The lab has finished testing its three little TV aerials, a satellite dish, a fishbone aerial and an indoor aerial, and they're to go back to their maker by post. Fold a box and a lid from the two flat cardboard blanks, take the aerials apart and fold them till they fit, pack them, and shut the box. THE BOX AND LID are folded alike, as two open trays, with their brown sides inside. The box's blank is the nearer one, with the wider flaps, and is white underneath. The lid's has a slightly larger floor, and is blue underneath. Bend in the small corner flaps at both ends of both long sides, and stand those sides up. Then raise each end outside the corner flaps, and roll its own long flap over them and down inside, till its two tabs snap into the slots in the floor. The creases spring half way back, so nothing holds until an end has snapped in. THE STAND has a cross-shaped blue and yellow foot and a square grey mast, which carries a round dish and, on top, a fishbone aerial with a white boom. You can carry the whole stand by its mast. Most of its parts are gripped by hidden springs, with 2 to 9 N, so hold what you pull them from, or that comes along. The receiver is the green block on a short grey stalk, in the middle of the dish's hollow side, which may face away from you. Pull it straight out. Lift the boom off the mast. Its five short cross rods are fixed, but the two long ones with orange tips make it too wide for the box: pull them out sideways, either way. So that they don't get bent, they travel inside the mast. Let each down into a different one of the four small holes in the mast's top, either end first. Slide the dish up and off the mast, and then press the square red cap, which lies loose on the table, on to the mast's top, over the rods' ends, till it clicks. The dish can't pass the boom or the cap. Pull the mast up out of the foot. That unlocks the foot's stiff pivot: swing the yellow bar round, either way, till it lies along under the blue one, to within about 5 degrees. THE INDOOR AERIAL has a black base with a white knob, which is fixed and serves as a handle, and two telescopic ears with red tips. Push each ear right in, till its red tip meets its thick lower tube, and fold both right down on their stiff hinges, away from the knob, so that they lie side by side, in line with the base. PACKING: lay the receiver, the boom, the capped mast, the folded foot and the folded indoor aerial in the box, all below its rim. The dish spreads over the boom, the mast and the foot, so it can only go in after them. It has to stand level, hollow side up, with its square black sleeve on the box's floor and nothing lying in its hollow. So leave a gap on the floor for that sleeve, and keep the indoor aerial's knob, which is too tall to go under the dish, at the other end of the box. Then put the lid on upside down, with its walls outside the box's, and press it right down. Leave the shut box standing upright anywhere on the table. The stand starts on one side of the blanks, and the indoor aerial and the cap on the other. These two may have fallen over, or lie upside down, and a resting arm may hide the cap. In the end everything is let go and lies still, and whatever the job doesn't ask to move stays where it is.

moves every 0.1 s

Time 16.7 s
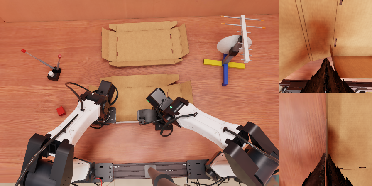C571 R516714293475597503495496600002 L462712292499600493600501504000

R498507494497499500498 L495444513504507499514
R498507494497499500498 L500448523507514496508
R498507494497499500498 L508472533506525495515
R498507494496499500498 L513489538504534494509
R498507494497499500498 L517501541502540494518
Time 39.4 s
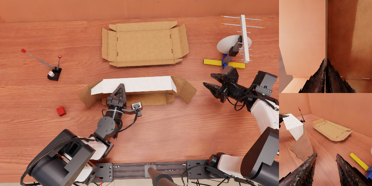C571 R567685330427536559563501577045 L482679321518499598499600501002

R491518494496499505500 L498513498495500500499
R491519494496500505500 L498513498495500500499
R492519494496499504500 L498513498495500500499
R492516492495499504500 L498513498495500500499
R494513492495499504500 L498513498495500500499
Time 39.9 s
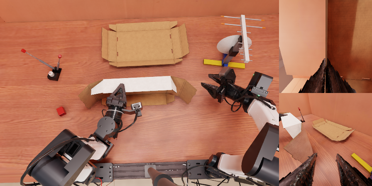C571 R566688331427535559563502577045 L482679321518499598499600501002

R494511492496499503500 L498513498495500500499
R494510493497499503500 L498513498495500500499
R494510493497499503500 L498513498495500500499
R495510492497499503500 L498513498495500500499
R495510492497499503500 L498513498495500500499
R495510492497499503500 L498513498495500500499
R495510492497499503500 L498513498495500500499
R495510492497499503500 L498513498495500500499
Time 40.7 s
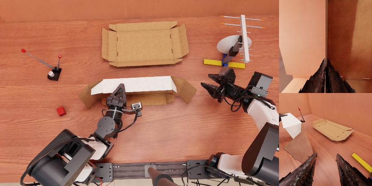C571 R565688330427535558563503577045 L482679321518499598499600501002

R495510492497499503500 L498513498495500500499
R495508494498499502500 L498513498495500500499
R497504496 L498513498495500500499
R498501498 L498513498495500500499
R498500498 L498513498495500500499
R498500498 L498513498495500500499
R498500499 L498513498495500500499
R498500498 L498513498495500500499
R498500498 L498513498495500500499
R498500498 L498513498495500500499
R498500499 L498513498495500500499
R498500499 L497513498495500500499
R498500499 L498513498495500500499
R498500499 L498513498495500500499
R498500499 L498513498495500500499
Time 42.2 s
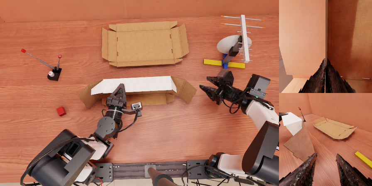C571 R564690329426535557563506577045 L482679321518499598499600501002

R498500499 L498513498495500500499
L498513498495500500499
L498513498495500500499
L498513498495500500499
L498513498495500500499
R491499497 L498513498495500500499
R482499495 L498513498495500500499
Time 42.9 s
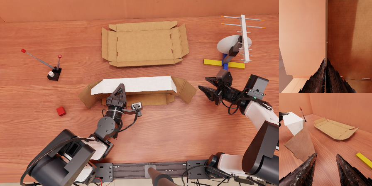C571 R563691329425534557562505578045 L482679321518499598499600501002

R475498492498501501506 L498513498495500500499
R476495493498503500506 L497513498495500500499
R477496494497504500506 L497513498495500500499
R478498495496505500500 L498513498495500500499
R479500496496505500505 L498513497496500500499
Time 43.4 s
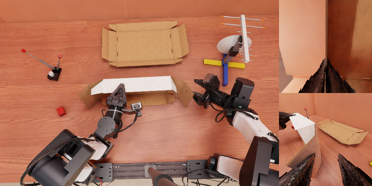C571 R550690324423533555559504581054 L482679321518499598499600501002

R479500496496505500500 L498513497495500500499
R480499494497498500506 L498515498495500500499
R480498493497491500500 L498513498495500500499
R480497490499480501505 L498515498495500500499
R478492491503470501500 L498513498495500500499
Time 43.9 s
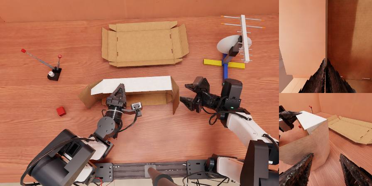C571 R541694319417538541550517585062 L482679321518499598499600501002

R476486492510467502505 L498514498495500500499
R474481494518466503500 L498513498495500500499
R473481495519470503506 L498513498495500500499
R473483498520473504505 L498513498495500500499
R482486502519483503500 L498513498495500500499
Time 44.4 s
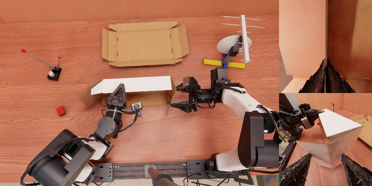C571 R531692313406534508516520597070 L482679321518499598499600501002

R492489505516491502500 L498513498495500500499
R496489505511495502500 L499513498495501500499
R496489504507497502500 L499513498495501500499
R496489505506497502500 L499513498495501500499
R496489504505498502500 L500513497495501500499
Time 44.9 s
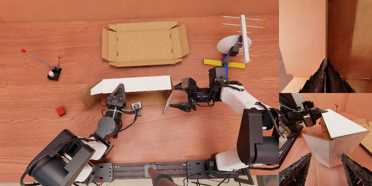C571 R530692313406534506510511599071 L482678321518499598500600501002

R496489504505498502500 L500513497495501500499
R496489504504498503500 L499513498495501500499
R496489504504498503500 L499513498496501500499
R496489504504498502500 L499513497495501500499
R496489504504498502500 L500515497495501501499
R496489504504498502500 L500513498495501500499
R496489504504498502500 L499514498495501500499
R496489504504498502500 L499513498495501500499
R497490503504498502500 L500513497495501500499
R499492502503499502500 L500513497495501500499
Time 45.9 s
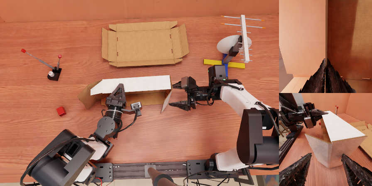C571 R529690314406533505508508599071 L481678321517499599500600501002

R499495501 L500513498495501500499
R499496501 L501513497495502500499
R499496500 L501513497495502500499
R500496500 L501513497495502500499
R500496500 L500513498496501500499
R499496501 L500513498496501500499
R499496501 L500513498495501500499
R500497500 L500513498495501500499
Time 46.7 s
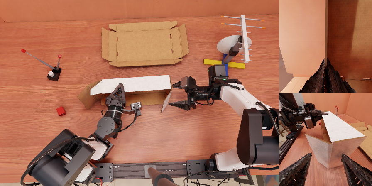C571 R529690314406533505508507599071 L481678321517499599500600501002

R500497500 L500513498495501500499
R500497500 L500513498496501500499
R500497501 L500513498496501500499
R495497504500513500500 L500514498495501500499
R490497507500526499500 L501513498495501500499
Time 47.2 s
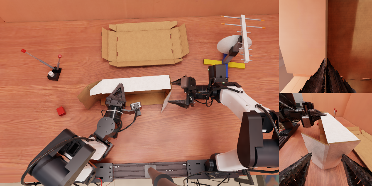C571 R528689318406531514512490599071 L481678321516499599500600501002

R489499500486538501495 L501513498495502500499
R491506500474545504495 L502513498495503501499
R494513505473548506491 L504514497495503501499
R498515511477549506493 L505514497495504501499
R503515515483549506488 L506513497495504501499
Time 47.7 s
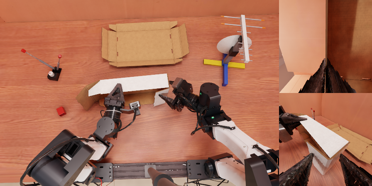C571 R523686321425533557559495581059 L479679321513499599499600501002

R508515517487550505491 L507513497495505500499
R512515515490550503491 L509512497496507500499
R517515515493552501494 L513513496496510500499
R523513515495555500492 L518513495496513500499
R526511516497557499494 L521513494495515500499
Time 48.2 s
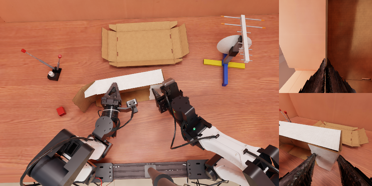C571 R518689324460538583590500544048 L475679322506499600499600501002

R530508515499546499500 L524513493495517500499
R532502514502533500500 L527512493496518500499
R530495512504523501500 L527513492496518500499
R526491512505518501500 L526513493495517500499
R521491511505515501500 L522513493495515500499
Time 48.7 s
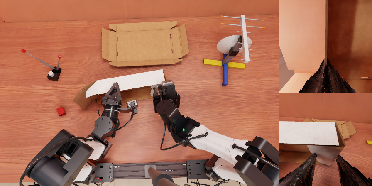C571 R521692324480542589597500522045 L476678322511499599499600501002

R519492511505513501500 L520512494495513500499
R518492510505512500500 L518513494495512500499
R517492510504511500500 L518513494496512500499
R517492509504511500500 L517513494496512500499
R517492509504511500500 L517513494495511500499
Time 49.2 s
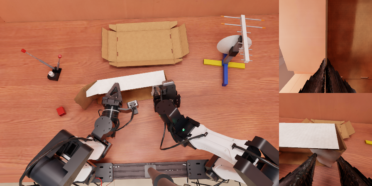C571 R521692324481541589598500521045 L477678322512499599499600501002

R516492509504511500500 L517513494495511500499
R516492509504511501500 L517513495495511500499
R517492510504511500500 L517513495495511500499
R517493510504511500500 L517513495495511500499
R517492509504511500500 L517513495496511500499
R516492509504511500500 L517513495496511500499
R516493509504511500500 L517513495495511500499
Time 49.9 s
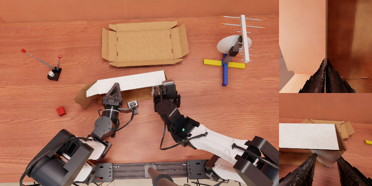C571 R521692325481541589598500520045 L477678322512499599499600501002

R517493509504511500500 L516513494495511500499
R517493509504511500500 L516513494495511500499
R517493509504511500500 L516513495495511500499
R517493509504511500500 L516513495495511500499
R517493509504511500500 L516513495495511500499
R517493509504510500500 L516513494495511500499
R517493509504510500500 L516513494495511500499
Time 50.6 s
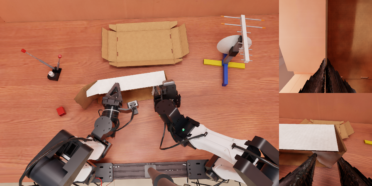C571 R522692325482541589598500520045 L477678322513499599499600501002

R514493508504509500500 L516513495495510500499
R514493508504509500500 L516513495495510500499
R514493508504509500500 L516513495495510500499
R514493507503509500490 L516513493495510500499
R514493507503509500490 L516513492495510500499
R513493507503508500487 L516513491495510500499
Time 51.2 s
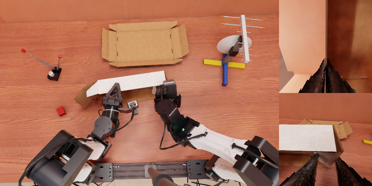C571 R522692325484541590598499518034 L477678322513499599499600501002

R511493507503507501491 L516513490496510500499
R510494507503507501486 L516513489496510500499
R510494507503506501490 L516514489495510500499
R509494511503506501495 L516514489495510500499
R507494514503505501500 L516513489495510500499
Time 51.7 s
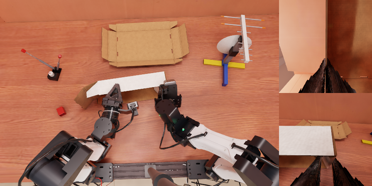C571 R523692326486540590599499516020 L477678321513499599500600501002

R507494517503505501500 L516514489495510500499
R507494514502505500500 L516513490495510500499
R506494514502505500500 L516514491495510500499
R506493514503504500500 L516514490495510500499
R506493516503504500500 L516514490495510500499
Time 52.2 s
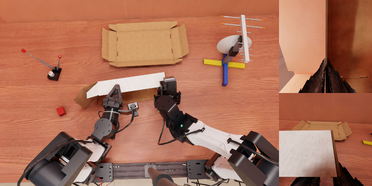C571 R523692329486540591599500515019 L478678320513499599500600501002

R506494516503504500500 L516514490495510500499
R506493513503504500494 L516514490495510500499
R506493510502504500494 L515514491495509500499
R506493508502504500500 L515514491495510500499
R505493508503503500500 L515514491495510500499
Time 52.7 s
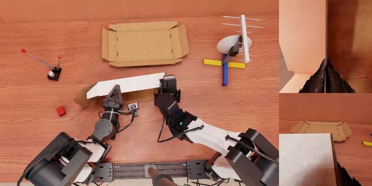C571 R523692331487540591599499515016 L478678320513499599500600501002

R505493508503503500500 L516514491495510500499
R505493508503503500500 L516514491495510500499
R505493508503503501494 L516514491495510500499
R505493508502504501494 L515514491495510500499
R505493507502503501495 L516514491495510500499
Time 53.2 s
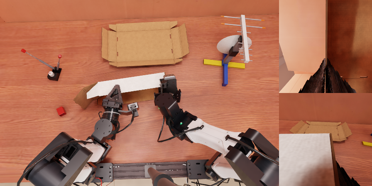C571 R523692331487540591599499514013 L478678320513499599500600501002

R505493507503503501500 L516514491495510500499
R504493507503503501500 L516514491495510500499
R505493507503503500507 L516514491495510500499
R505493507503503501490 L516514491495510500499
R505493507503503501490 L516514491495510500499
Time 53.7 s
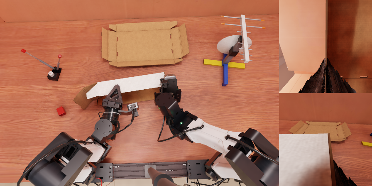C571 R524692331488540591599499514008 L477678320512499599500600501002

R504493506502503501500 L516514491495511500499
R503493506502503501500 L516514491495511500499
R504493506503503501500 L517514491495511500499
R504493506503503500490 L517514491495511500499
R504493506503503500492 L516514491495511500499
R504493506502503501492 L516514491495511500499
R504493506502503501492 L517514491495511500499
R503493506503503501492 L516514491495511500499
R503493506503503501492 L516514491495511500499
R504493506502503501492 L516514491495511500499
R504493507502503500492 L516514491495511500499
R504493507503503501492 L517514491495511500499
R503493506503503501492 L517514491495511500499
R503493506502503501492 L516514491495511500499
R503493506502503500492 L516514491495511500499
R504493507502503501492 L516514491495511500499
R503494506502503501492 L514511493496509500514
R503495505502502500492 L511509494497507500509
R503496504 L508506496498505500514
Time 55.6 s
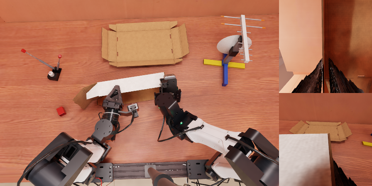C571 R523692331487540591599499514008 L478680319513501599499600499014

R504497504 L505502499500503500507
R504498504 L503499501501501500515
R504500503501502500492 L500495503502500500511
R504501502 L496493479498498500505
R504502501 L492492456494497500500
